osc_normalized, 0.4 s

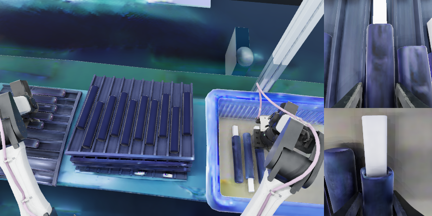R 391 -402 75, 9 1 -100, 4 -100 -1, 31. L 398 560 55, 1 63 -78, 100 -5 -2, 34. Camera 8 -46 1051, 46 3 -89, 10 -100 2

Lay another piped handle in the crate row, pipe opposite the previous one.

[0.000, 0.002, -0.028, 0.000, 0.000, 0.000, 1.00, -0.001, -0.003, -0.010, 0.000, 0.000, 0.000, 0.23]
